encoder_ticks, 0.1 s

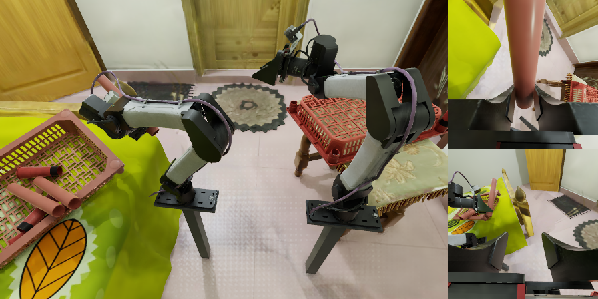R joints 21 85 55 36 -53 16, 332 32 299, 27 96 6, 95 -25 -21, 71. L joints 78 52 43 -47 52 9, 166 400 183, 84 17 -51, 47 -68 56, 33. Camera -406 2 720, 66 16 -73, 16 -98 -7
2288,3020,2674,2453,1445,2229,71,2934,2642,2533,1517,2642,2153,33

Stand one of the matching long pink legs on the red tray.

2294,3020,2695,2477,1429,2235,71,2839,2559,2479,1588,2721,2163,0
